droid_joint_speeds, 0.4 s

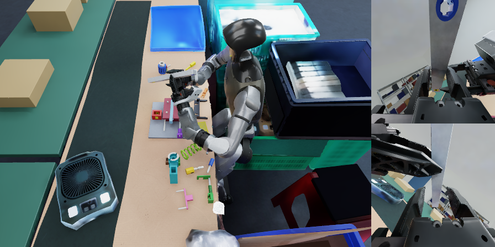R joints -27 -41 42 -36 -12 13 -31, 295 -22 273, 75 46 48, 6 -76 64, 42. L joints -46 57 -49 -8 -23 -45 3, 264 5 303, 27 -82 50, -57 -56 -61, 28. Camera 260 737 948, -3 -61 -79, -100 5 0

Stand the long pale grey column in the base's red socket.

[-0.10, 0.06, -0.01, 0.06, 0.03, 0.04, 0.04, 0.49, 0.00, 0.00, 0.00, 0.00, 0.00, 0.00, 0.00, 1.00]
